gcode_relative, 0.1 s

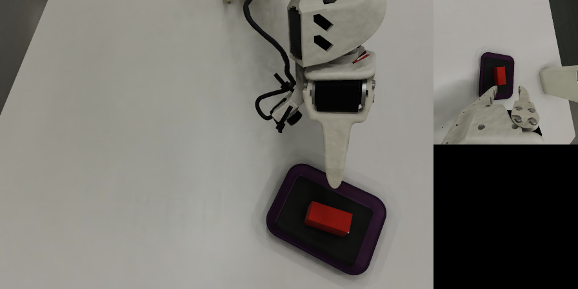R 316 56 95, 58 11 -81, 77 -39 50, 32. Camera 429 -44 379, -42 -1 -91, 3 100 -3

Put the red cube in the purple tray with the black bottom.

G91 G1 X0.0 Y0.0 Z0.0 A0.0 B0.3 C0.0 S34.6
